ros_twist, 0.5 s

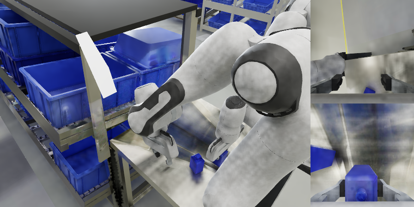R 175 42 62, 1 0 -100, 0 -100 0, 46. L 279 300 155, -42 7 -90, 89 -16 -43, 72. Camera -106 695 843, 58 -54 -61, -68 -73 0

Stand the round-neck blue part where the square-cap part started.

right_twist: {linear: {x: 0.000, y: -0.001, z: 0.015}, angular: {x: 0.00, y: -0.01, z: 0.00}}
right_gripper: {position: 0.000}
left_twist: {linear: {x: 0.000, y: 0.000, z: 0.000}, angular: {x: 0.00, y: 0.00, z: 0.00}}
left_gripper: {position: 0.072}
